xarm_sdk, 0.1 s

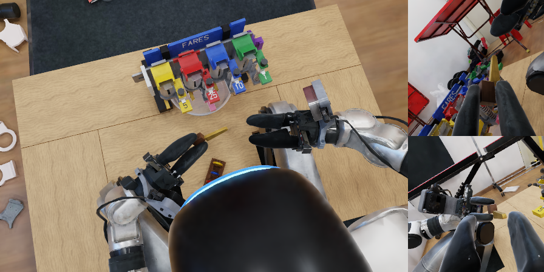R 200 -92 438, 37 93 2, 82 -32 -47, 29. L 226 6 404, 31 -94 15, -65 -33 -68, 16. Camera 118 34 942, 21 -9 -97, -38 -92 0
right.set_servo_cartesian([199.9, -92.5, 438.4, -87.9, -62.1, -23.5])
right.set_gripper_position(285)
left.set_servo_cartesian([225.6, 6.0, 404.5, -78.0, -45.8, -170.2])
left.set_gripper_position(159)

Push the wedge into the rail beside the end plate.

right.set_servo_cartesian([199.9, -92.5, 438.6, -87.8, -62.1, -23.6])
right.set_gripper_position(272)
left.set_servo_cartesian([218.9, -3.9, 420.9, -72.7, -44.1, -175.4])
left.set_gripper_position(0)
